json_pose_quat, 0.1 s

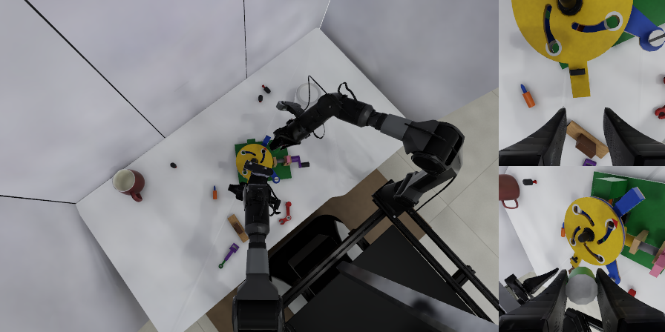R 365 -73 195, 13 65 -75, -31 -69 -65, 27. L 307 82 134, 14 -2 -99, -82 -56 -11, 36. Camera 240 140 1022, 15 -12 -98, -63 -78 0
{"right": {"position": [0.365, -0.073, 0.195], "rotation": [0.354, -0.920, 0.169, -0.005], "gripper": 0.027}, "left": {"position": [0.307, 0.082, 0.134], "rotation": [0.025, -0.880, 0.470, -0.067], "gripper": 0.036}}

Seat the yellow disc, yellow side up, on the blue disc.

{"right": {"position": [0.365, -0.051, 0.178], "rotation": [0.267, -0.963, 0.023, -0.035], "gripper": 0.016}, "left": {"position": [0.290, 0.090, 0.142], "rotation": [0.131, -0.816, 0.555, -0.092]}}
